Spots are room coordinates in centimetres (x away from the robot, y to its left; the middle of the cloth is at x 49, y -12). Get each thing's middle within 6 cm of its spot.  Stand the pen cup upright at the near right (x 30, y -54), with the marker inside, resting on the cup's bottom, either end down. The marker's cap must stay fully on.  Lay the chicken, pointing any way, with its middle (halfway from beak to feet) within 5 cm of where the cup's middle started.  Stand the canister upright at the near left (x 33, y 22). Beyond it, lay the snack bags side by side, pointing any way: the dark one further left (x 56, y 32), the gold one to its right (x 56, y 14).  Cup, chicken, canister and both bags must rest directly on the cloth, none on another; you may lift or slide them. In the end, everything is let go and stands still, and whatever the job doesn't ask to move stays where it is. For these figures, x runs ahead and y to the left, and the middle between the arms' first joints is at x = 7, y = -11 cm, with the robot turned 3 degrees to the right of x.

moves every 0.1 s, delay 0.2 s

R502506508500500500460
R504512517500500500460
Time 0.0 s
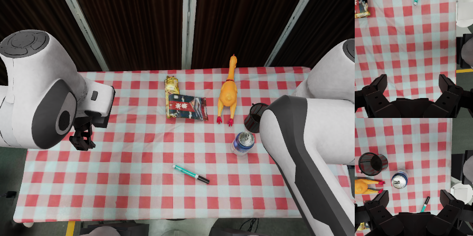C567 R560651300500600497493497400085e552566184 L438653307499600495489495401085e428565193

R507521527500500500460
R509531535499500500474
R511535538497500500489
R513537540496500500500
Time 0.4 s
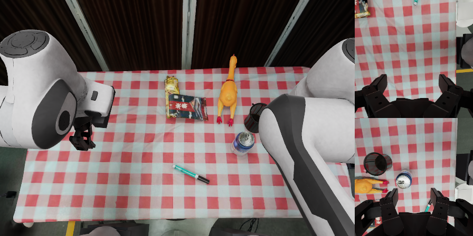C567 R560653304500600501493501400050e552565187 L438653307499600495489495401085e428565193

R515536543496500500500
R516535544497499500500
R517535545
R517536545
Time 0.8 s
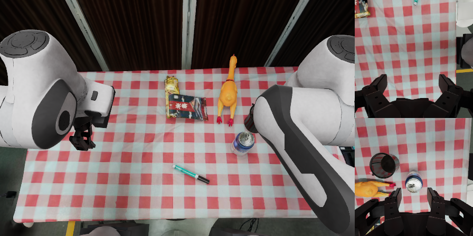C567 R562661315500600501492501400044e554560201 L438653307499600495489495401085e428565193

R517535545
R517536545
R517536545
R516537545498499499500
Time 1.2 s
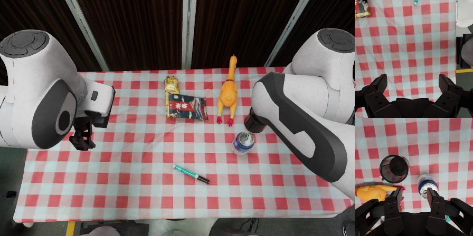C567 R565670326499600501492501400044e555558217 L438653307499600495489495401085e428565193

R516535543
R514533538
R513529533
R512524528
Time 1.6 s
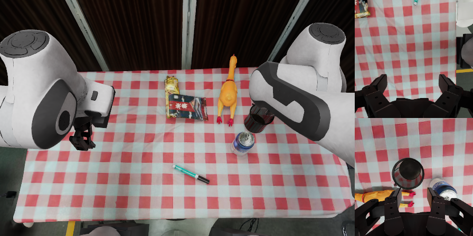C567 R568678337499600501491501400044e557558233 L438653307499600495489495401085e428565193

R511520523
R509515517
R509513514
R508512512
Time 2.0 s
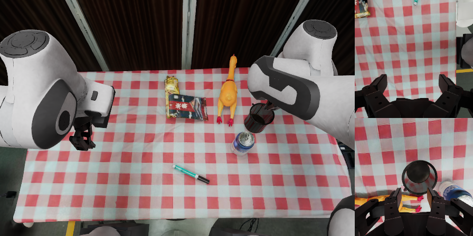C567 R570684344500600500491500400044e558560243 L438653307499600495489495401085e428565193

R508513512
R508514512
R508514513500498500500
R508515513
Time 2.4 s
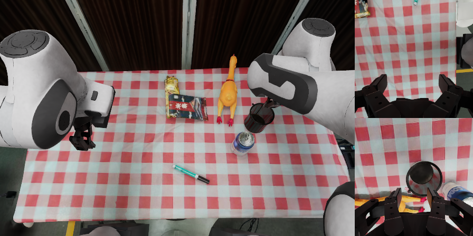C567 R570685347500600500491500400044e558561246 L438653307499600495489495401085e428565193

R507513511
R506511508
R505510506
R505508505
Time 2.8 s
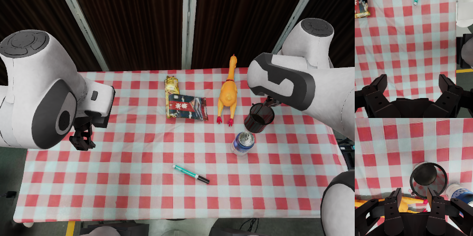C567 R571687349500600501492501400044e558562248 L438653307499600495489495401085e428565193

R505508505
R505508505
R505508504
R505508504
R505508504
R505508504
R505508504
R504508504
R503506503
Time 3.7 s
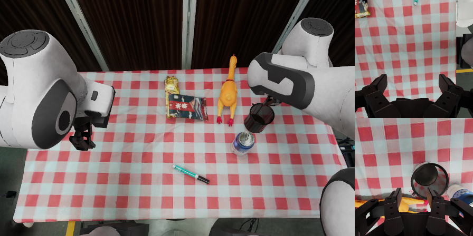C567 R571687349500600500492500400044e559562249 L438653307499600495489495401085e428565193

R501504502
hold
R499498500
R498497500
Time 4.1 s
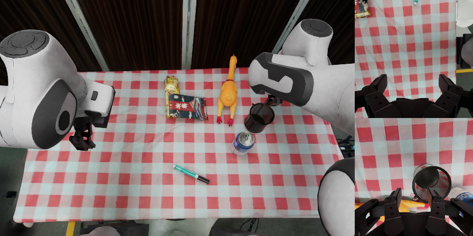C567 R573689350500600500493500400044e559563251 L438653307499600495489495401085e428565193

R498497500
R498497499
R498498499
R498498499
R498498499
R498498499
R498498499
R498509499
R498519499
R498533499
R497544498
R497545497
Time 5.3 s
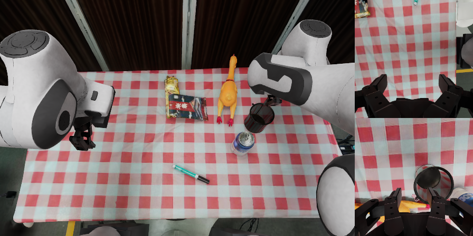C567 R573691351500600500493500400044e559564253 L438653307499600495489495401085e428565193

R497540496
R496533496
R496526497
R496515497
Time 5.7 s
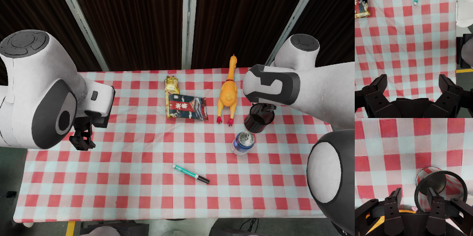C567 R573704351500600499493499400044e560568260 L438653307499600495489495401085e428565193

R496507497
R496501498
R496499498
R496498498501500501460
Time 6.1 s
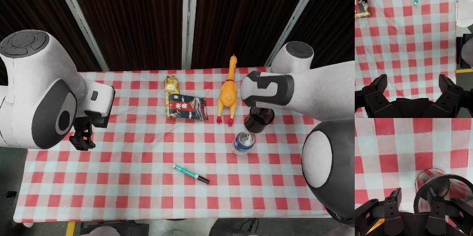C567 R573710351501600499493499400044e560570264 L438653307499600495489495401085e428565193

R496498498501500501460
R496498498501500501460
R496498497500500501471
R496498497500501501486
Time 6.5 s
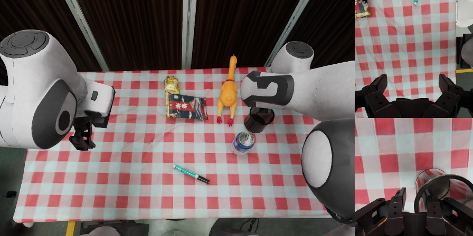C567 R573710351501600499494499400021e560570264 L438653307499600495489495401085e428565193

R496499497
R496499497
R496499497
R496499497
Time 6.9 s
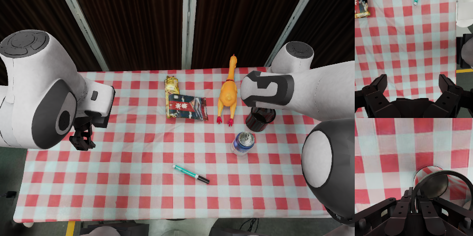C567 R573710351500600499494500400005e560570264 L438653307499600495489495401085e428565193

R496499497
R496499497
R497499497
R498487497
R499475496
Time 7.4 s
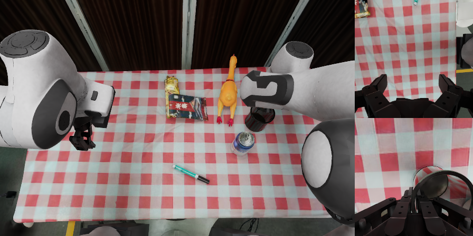C567 R573710351500600500493500400005e560570264 L438653307499600495489495401085e428565193

R500452493
R502432490
R506416484
R506432485
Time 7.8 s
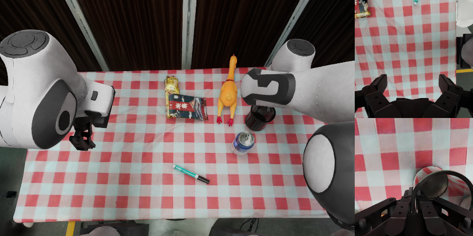C567 R572705351500600499493499400005e560569261 L438653307499600495489495401085e428565193

R510432479
R514436471
R518434464
R523450455
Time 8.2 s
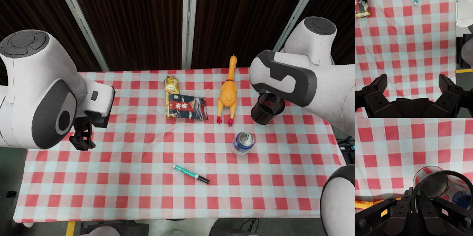C567 R573685349499600500492500400005e559562247 L438653307499600495489495401085e428565193

R525468449
R527486444
R521496454
R520506456
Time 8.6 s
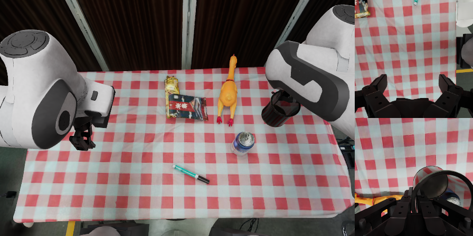C567 R577671340498600500492500400005e558559234 L438653307499600495489495401085e428565193

R520511459500498497496
R523516458501498497496
R521513465501498496496
R522513463502499497496
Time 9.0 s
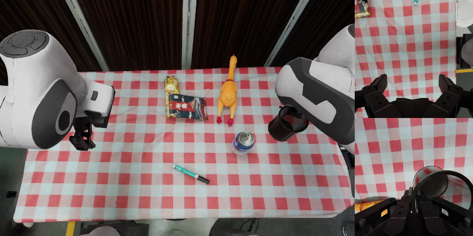C567 R582674328497600499492498400005e558558226 L438653307499600495489495401085e428565193

R522513462502499497496
R523515458502498497496
R520511464502498497496
R520511463501498497496
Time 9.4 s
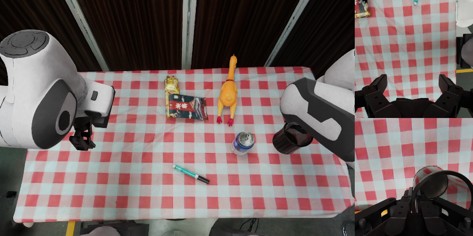C567 R586681319497600499492498400005e558557222 L438653307499600495489495401085e428565193

R520512462501498497496
R522515459502498497496
R518511466502498497496
R518514465502499497496
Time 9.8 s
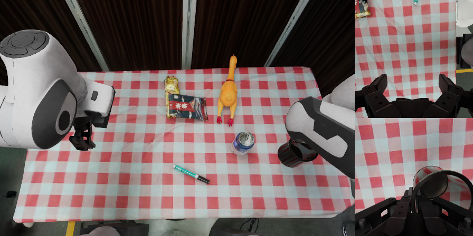C567 R591687310497600498492498400005e558557219 L438653307499600495489495401085e428565193

R518515465502498497496
R519519463502498497496
R516514469501498498496
R512517475
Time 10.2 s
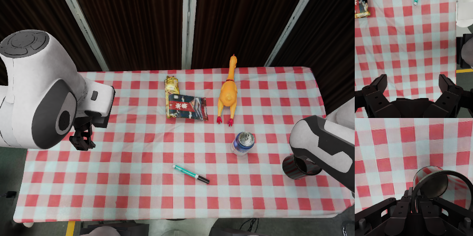C567 R596693300498600499492499400005e559557217 L438653307499600495489495401085e428565193

R510518483501498498496
R509519487501498497496
R510521488500498498496
R510518491499498498496
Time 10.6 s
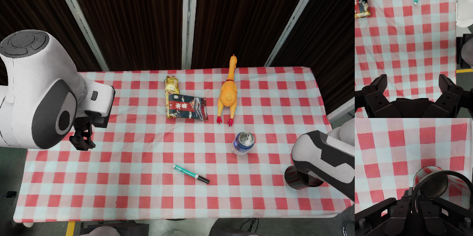C567 R598698294498600500491500400005e559557217 L438653307499600495489495401085e428565193

R510517494499498498496
R509516496499498498496
R508516497499498498496
R507516497
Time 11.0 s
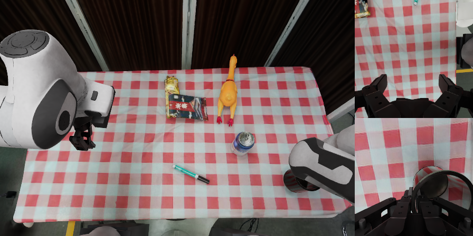C567 R598702291499600501491501400005e561557220 L438653307499600495489495401085e428565193

R507515497
R506515498
R506513498
R505510499
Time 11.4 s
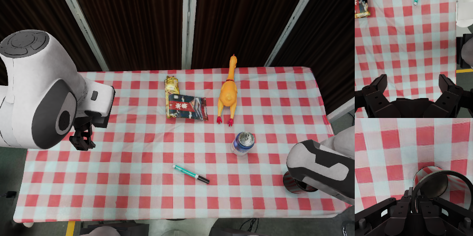C567 R599706291499600501492501400005e562558224 L438653307499600495489495401085e428565193

R504508499
R504505500
R504504500
R504503501
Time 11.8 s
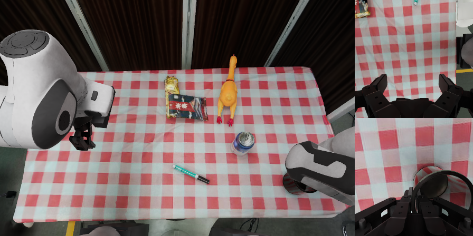C567 R599708290500600500492500400005e563558226 L438653307499600495489495401085e428565193

R504503501
R504503501
R504503501
R504503501
R503504501
R502503501
R501502501
R500501502
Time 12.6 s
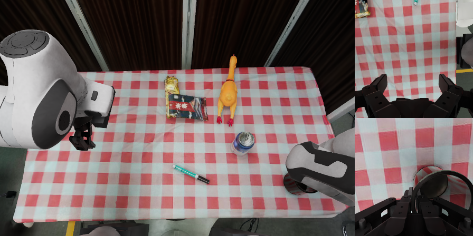C567 R600708290500600501492501400005e563558227 L438653307499600495489495401085e428565193

R500500502
R501500502
R501500502
R501500502
R500500502
R500500503
R500500502
R501500502
R501500502
R501500502
R501500502499500500540 L512503501500503499500
R501500502499500500540 L523506501499506499500
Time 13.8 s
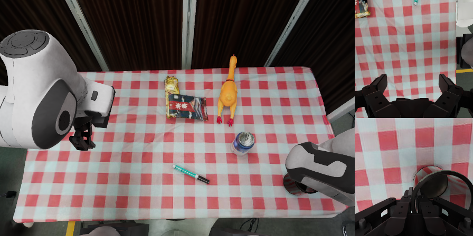C567 R600709290500600500493500400005e564558227 L438653307499600495489495401085e428565193

R501500502499500500540 L538510502499510498500
R501500501499500500528 L549514504499512497500
R501501501499500500516 L555517505498514496500
L542516504498510497500
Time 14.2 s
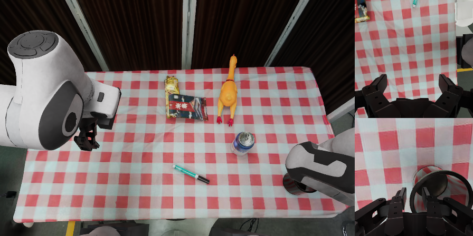C567 R600708290500600501493500400034e564558227 L443654307499600496485496401085e427565194

R500495500 L541517504497510496500
R500490500 L543516505497511496500
R500484500 L550516506497512495500
R500484499 L543513505497510496500
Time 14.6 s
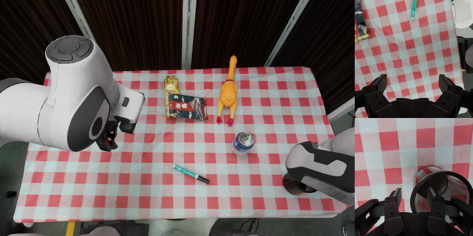C567 R600708291500600500493500400044e564558227 L455657308500600496474496404085e426563198

R499474499 L545513506497511496500
R498465498 L547514506497512496500
R497456497 L552515506497513496500
R497459496 L545513505497510497500
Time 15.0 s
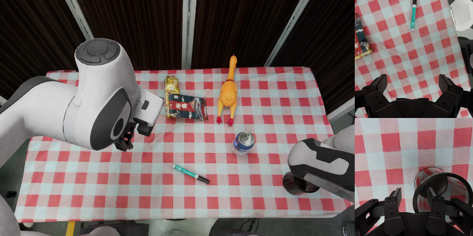C567 R601707291499600499494499400044e563558226 L466660308501600495464496407085e426561204

R497458495 L546514505497510497500
R497459493 L548515506496511496500
R498458492 L553516506496513495500
R500464492 L545514505496510496500
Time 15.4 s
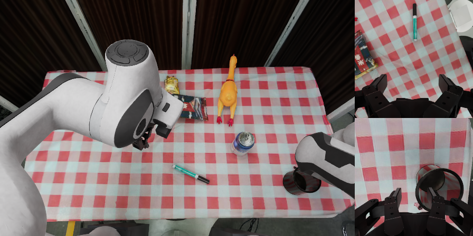C567 R601698293498600499495499400044e560558216 L477663309502600494454495411085e428559211

R500468492501502498500 L546515505497510496500
R501472491500502497500 L548516505497511496500
R501474491500502497500 L553516504497513496500
R501478491499502497500 L545514503497510496500
